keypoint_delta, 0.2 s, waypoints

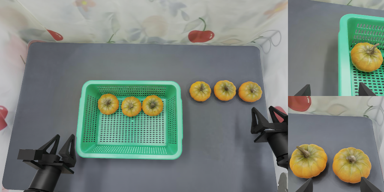R 357 538 74, -4 44 90, 100 0 5, 50. L -257 520 -11, 9 48 88, 99 -14 -3, 49. Camera 672, -3 97 22, 100 3 0

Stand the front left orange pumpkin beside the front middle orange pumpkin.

done
